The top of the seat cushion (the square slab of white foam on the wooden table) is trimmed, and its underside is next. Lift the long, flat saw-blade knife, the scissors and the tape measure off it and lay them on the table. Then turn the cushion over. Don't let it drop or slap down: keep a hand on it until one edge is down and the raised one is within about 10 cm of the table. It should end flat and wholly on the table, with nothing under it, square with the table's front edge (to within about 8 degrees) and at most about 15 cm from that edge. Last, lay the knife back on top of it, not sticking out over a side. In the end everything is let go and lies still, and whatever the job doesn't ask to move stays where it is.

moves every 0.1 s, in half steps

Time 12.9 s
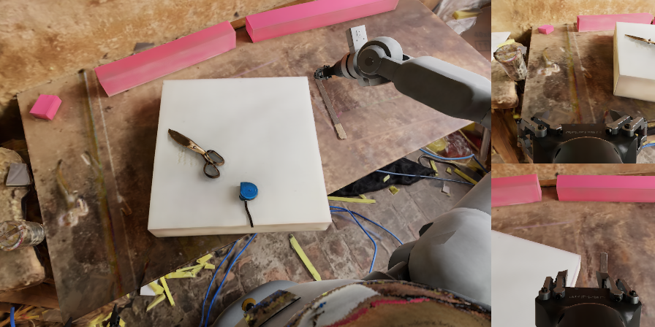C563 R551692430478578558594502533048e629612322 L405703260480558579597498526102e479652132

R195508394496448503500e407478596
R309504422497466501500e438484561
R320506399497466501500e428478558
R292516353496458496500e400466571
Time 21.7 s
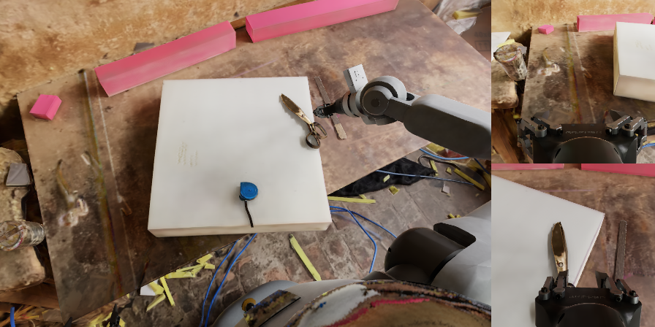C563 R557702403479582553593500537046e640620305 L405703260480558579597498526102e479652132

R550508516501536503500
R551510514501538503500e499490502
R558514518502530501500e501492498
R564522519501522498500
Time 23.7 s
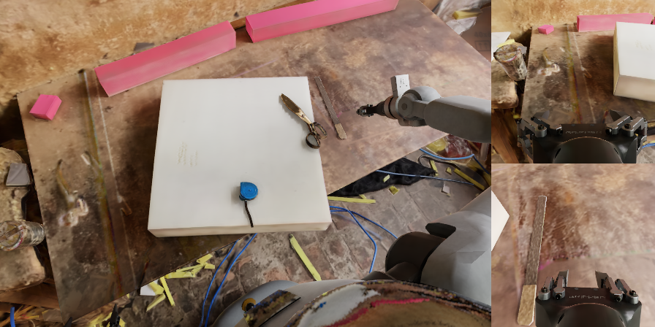C563 R604731422489583554598502517046e635611314 L405703260480558579597498526102e479652132

R516528495496498496500
R513524496
R512522495496498498500
R512522495
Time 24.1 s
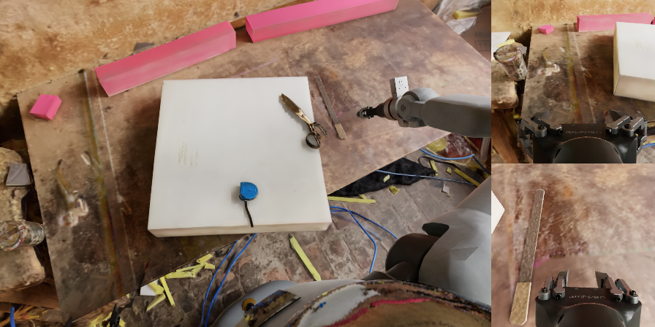C563 R605734422489584553598501519046e632608319 L405703260480558579597498526102e479652132

R512516495
R508514493498500499460
R505514494498500499460
R505512494498500499511
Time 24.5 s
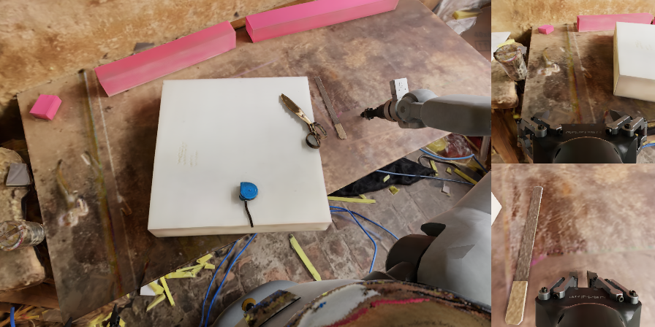C563 R606736422489584553598501519016e630608321 L405703260480558579597498526102e479652132

R505508494498500499531
R505506494498500499529
R505506494498500499510
R505506494
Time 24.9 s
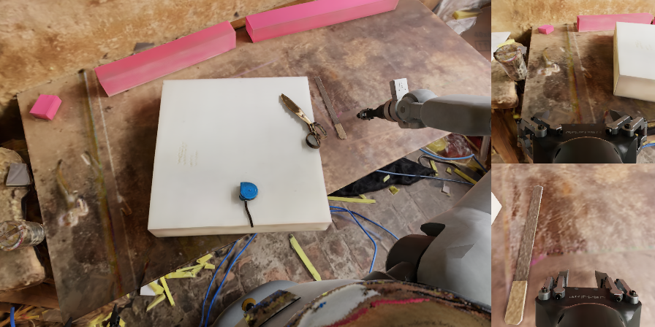C563 R606736422489584553598501519045e630608321 L405703260480558579597498526102e479652132

R505506494
R503504495
R502504496
hold
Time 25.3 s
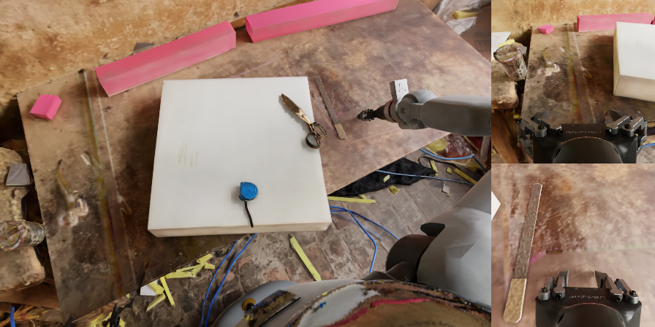C563 R607737421489585552598501519045e630608321 L405703260480558579597498526102e479652132

hold
hold
hold
R492474498
R487450496
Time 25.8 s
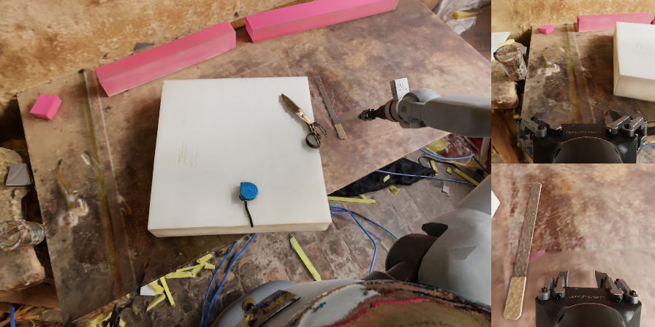C563 R607734420490585552598499519045e633610317 L405703260480558579597498526102e479652132

R456424485504500504500
R434410476510498507500
R407406471514496512500
R403406469513496509500
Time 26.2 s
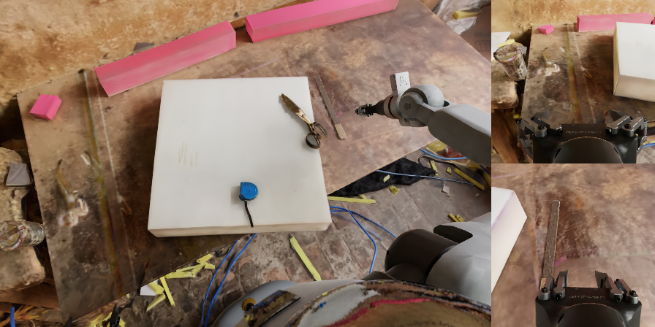C563 R597718415489582556598500520045e643626297 L405703260480558579597498526102e479652132

R405414461513496506500e513512455
R409420459513494504500e512492468
R423446457510494503500
R431460459507496504500
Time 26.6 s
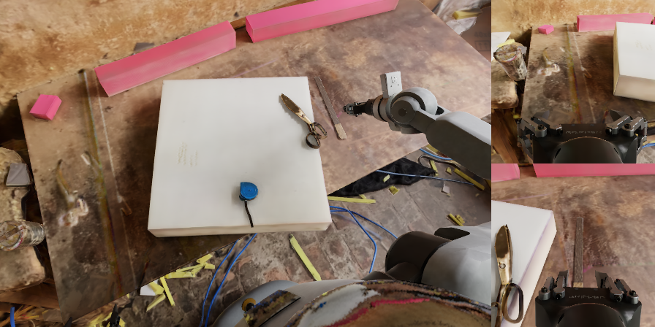C563 R581705408486577562597500522045e645627290 L405703260480558579597498526102e479652132

R436474459504484502500
R433478460502472501500e506476492
R441488457500470500500e506466496
R442494455501470498500
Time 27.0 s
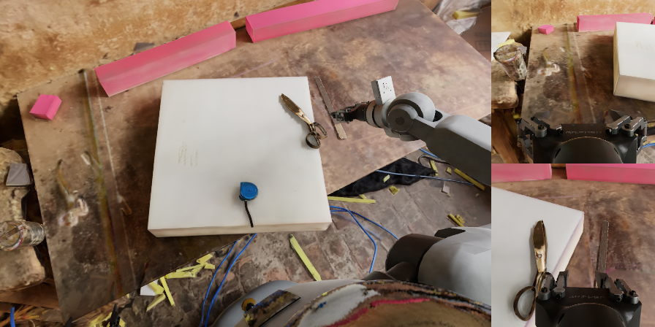C563 R568701399474576559592501539045e646624288 L405703260480558579597498526102e479652132

R447500458500474500500
R455500464500478500500
R465500471500482500500e501476507
R479500483500490500500e500472509
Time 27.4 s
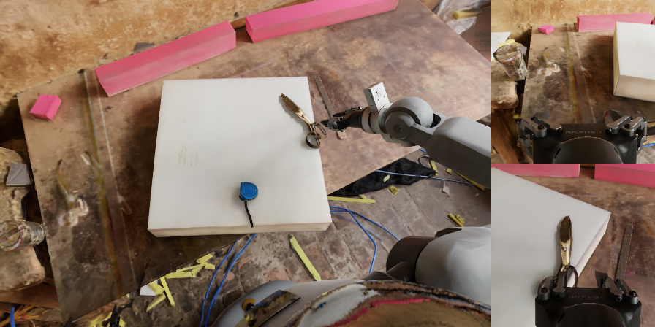C563 R560701393466576555585501552045e646622288 L405703260480558579597498526102e479652132

R485502486499492497500
R481502484500492500500
R479500485500490500500
R484500487500492500500
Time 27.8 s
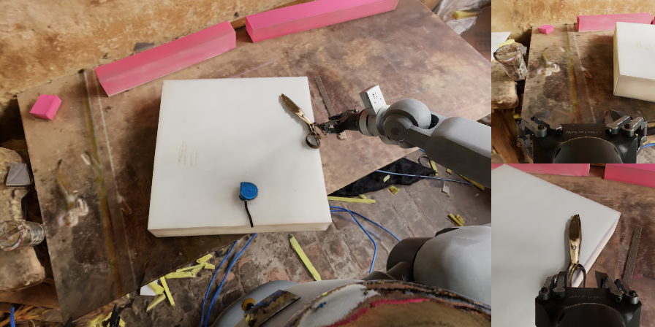C563 R557702391463576553582501557045e646620289 L405703260480558579597498526102e479652132

R487500491500494500500e498480508
R487500491500494500500e500478509
R486502488501492498500
R487500489501494498500
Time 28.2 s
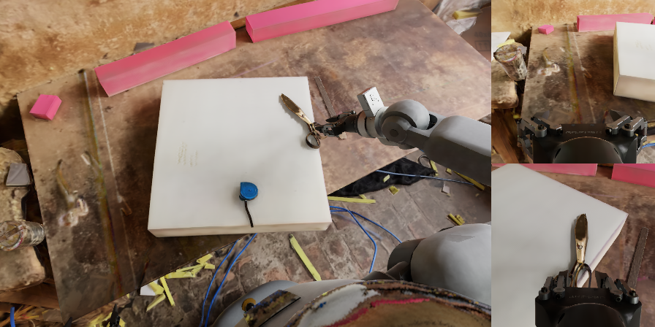C563 R555702389461576551580501560045e646617290 L405703260480558579597498526102e479652132

R490498493
R495498497
hold
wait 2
R494508508493500496500
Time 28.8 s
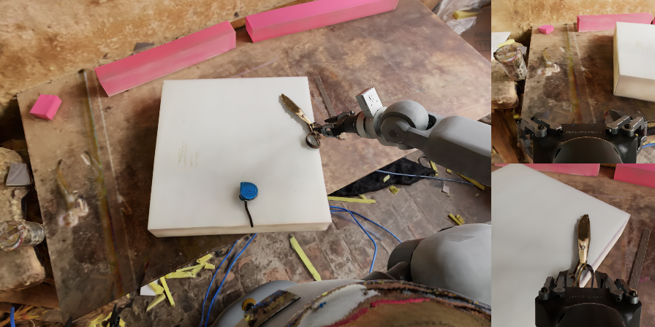C563 R554703388461577550580501560045e645617292 L405703260480558579597498526102e479652132

R488518519488500492500
R484526532487502489500
R484532532489502490500
R488530528491500491500
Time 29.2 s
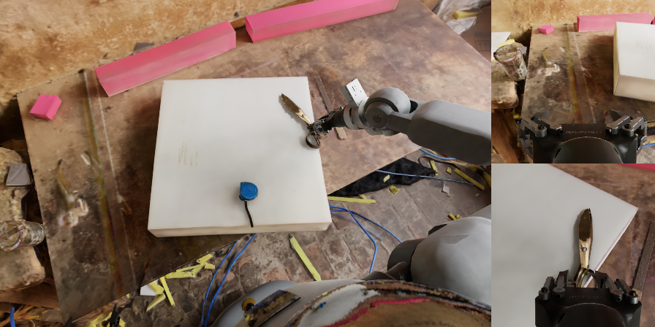C563 R550708393466583543580501560045e641615304 L405703260480558579597498526102e479652132

R494528521496500496500
R495524515
R497522510
R496518509
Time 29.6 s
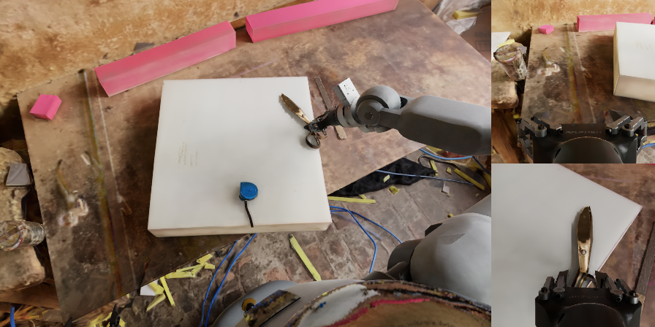C563 R549712396467584543580501560045e638614310 L405703260480558579597498526102e479652132

R496516507
R497514505
R498514508
R499510506
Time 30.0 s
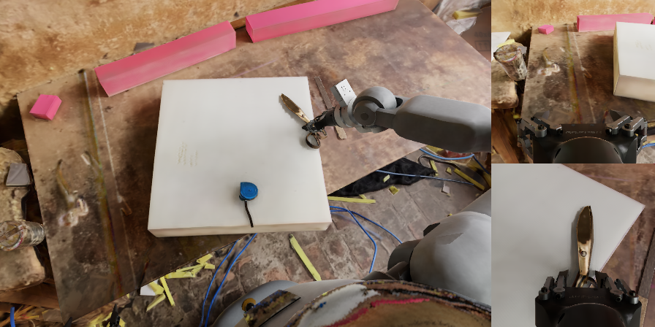C563 R548714397467584543580501560045e636613313 L405703260480558579597498526102e479652132

R501508503
R502508501
R502508501498502499460
R503506499498502499460
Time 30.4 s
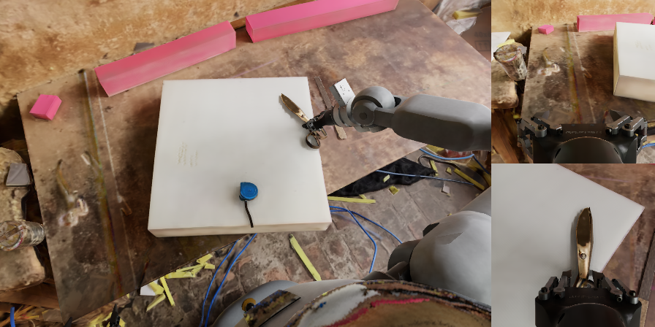C563 R547714399467584543580501559028e635613314 L405703260480558579597498526102e479652132

R504508497498500499466
R506512492496500498481
R507512490497500496482
R507510490499500497482
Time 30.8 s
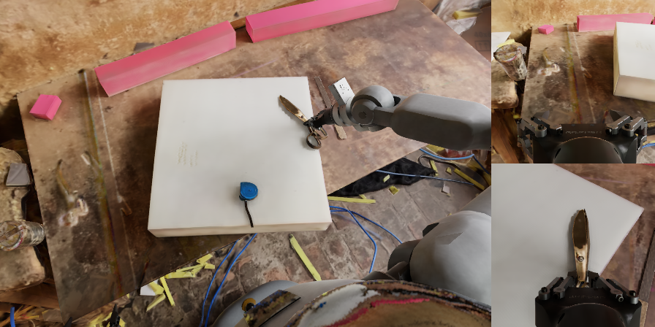C563 R547714399467584544580500559020e635613314 L405703260480558579597498526102e479652132

R504510491
R504510491
R504510491
R504510491
R504510491
R504508491
R504508491
R504510491
R512486495
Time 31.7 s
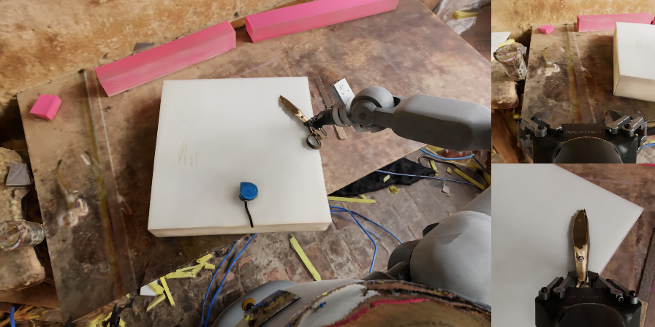C563 R547714398468584544580500559020e636613313 L405703260480558579597498526102e479652132

R519462498
R534452513500514500490
R538446530505530503490
R545454531506534505490
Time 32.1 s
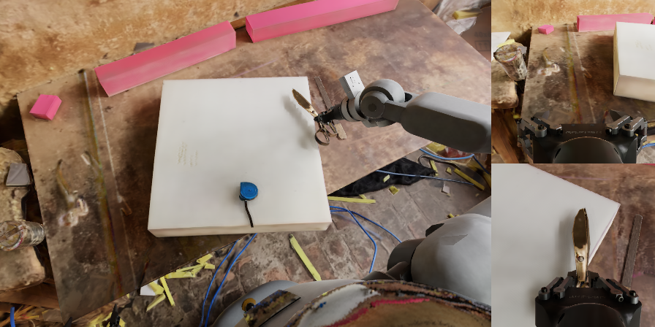C563 R556708400475585546588500548020e639614308 L405703260480558579597498526102e479652132

R548462529506534505490
R555472532507534504490
R553478533507534504490
R557488533505528503490
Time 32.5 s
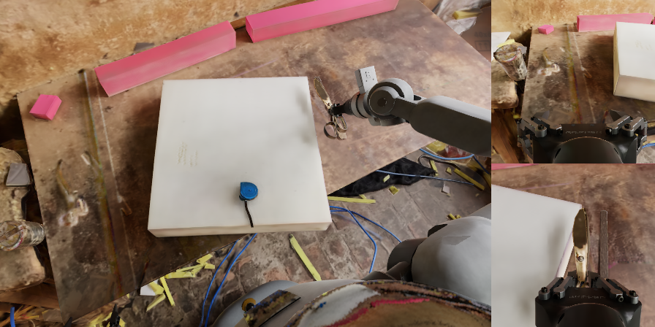C563 R567705404485584553597501526020e641615304 L405703260480558579597498526102e479652132

R558494536506522501490
R564504537506522501490
R563514534504522502490
R564522532502516501490
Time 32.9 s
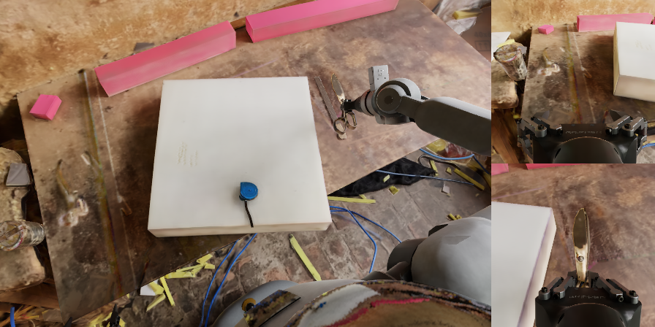C563 R580708410492583556599501512020e641615303 L405703260480558579597498526102e479652132

R562524533502510501490
R560528532502502501490
R561530530501498498490
R562534529499498497490
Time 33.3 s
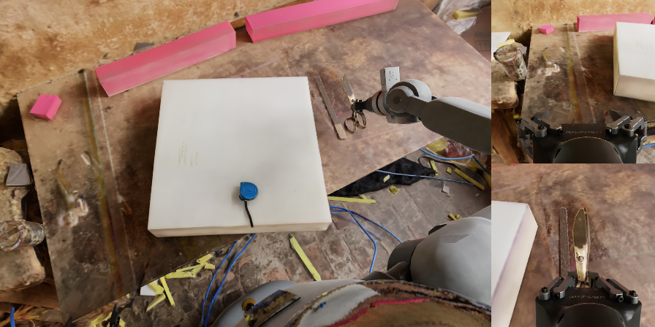C563 R591715414493583555599501512020e641615303 L405703260480558579597498526102e479652132

R557536529500496500490
R553538529500496500490
R555542528501496498490
R546542525501496498490
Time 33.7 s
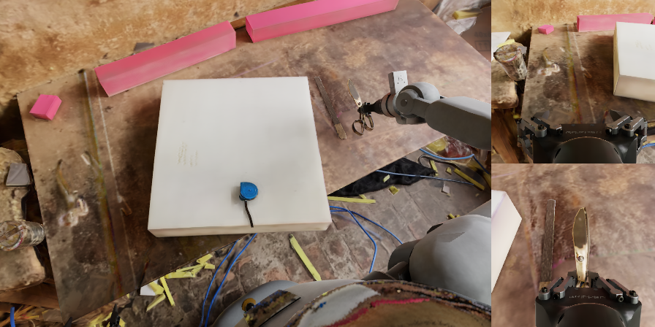C563 R600724418490584554599501516020e639614307 L405703260480558579597498526102e479652132

R539540520499498497490
R527530518501498498490
R517524515502498501490
R512520513500498500490
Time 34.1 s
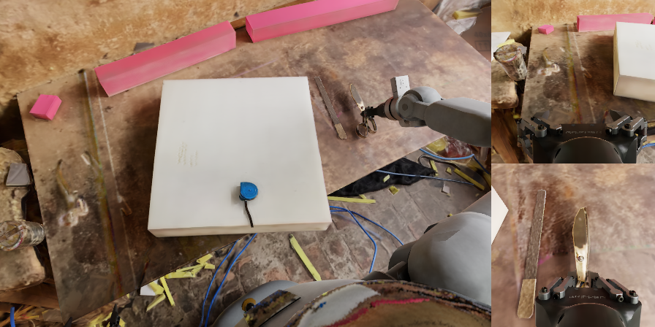C563 R605732419490585552598501517020e637614312 L405703260480558579597498526102e479652132

R510516512
R504510513
R506510510502498501490
R504508509
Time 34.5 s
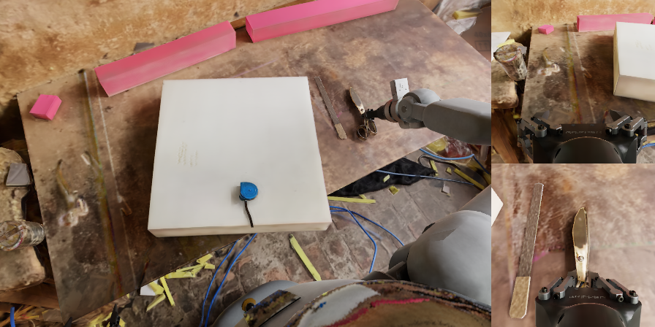C563 R606735420489585551598501519020e635614314 L405703260480558579597498526102e479652132

R505506512
R504502511
R504504506
R503508504
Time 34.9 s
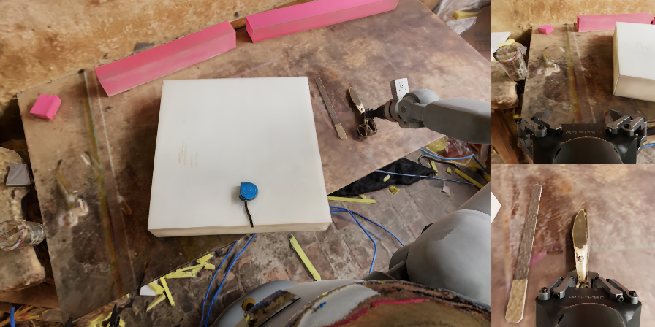C563 R607736422489584552598501519020e634614316 L405703260480558579597498526102e479652132

R502506501501500498527
R502506496498500499527
R502504496500498500523
R498498504502500501508
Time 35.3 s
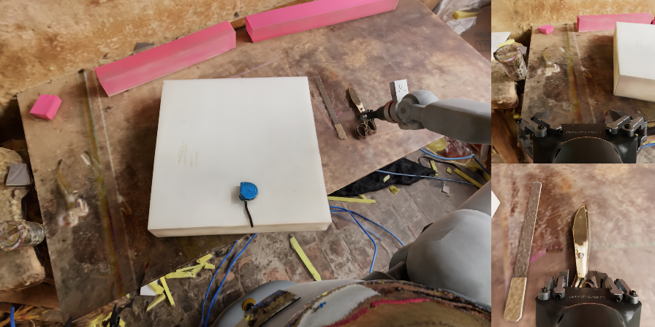C563 R607737421489585552598501519045e634614316 L405703260480558579597498526102e479652132

R500498504
R498496504
R496498503
R498498504
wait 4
R494474495
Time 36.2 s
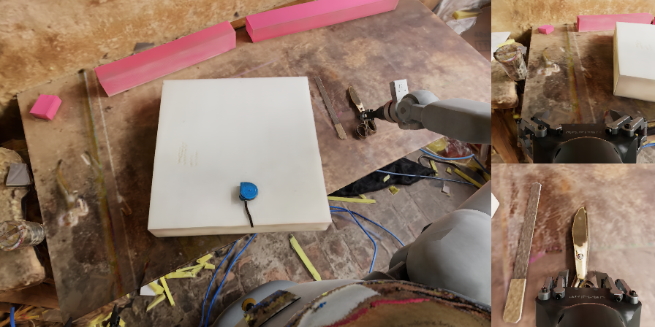C563 R607736421490585552598500519046e635614314 L405703260480558579597498526102e479652132

R487450491
R470438485502484501500
R458442477500468500500
R450444466499464502500
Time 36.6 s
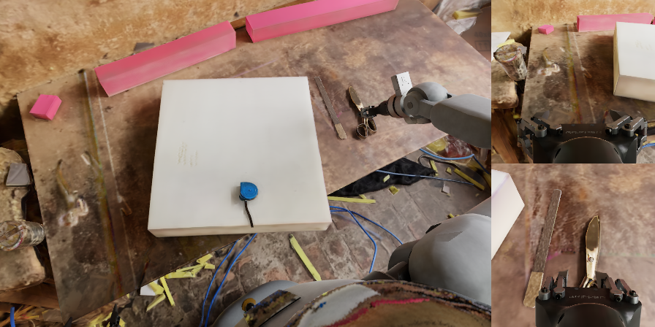C563 R601726417483585550594500533046e639614307 L405703260480558579597498526102e479652132

R441442461501462503500
R437446460502462501500
R441452461500464500500
R443454462500462500500
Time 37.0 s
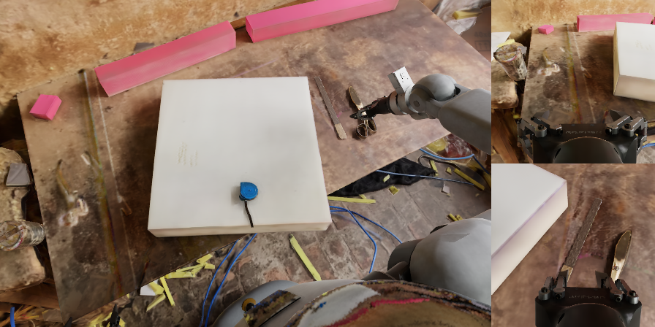C563 R589716409470585543582500558046e643615300 L405703260480558579597498526102e479652132

R446454464500462500500
R448456465500464500500
R446456464502464501500
R447456462500462500500
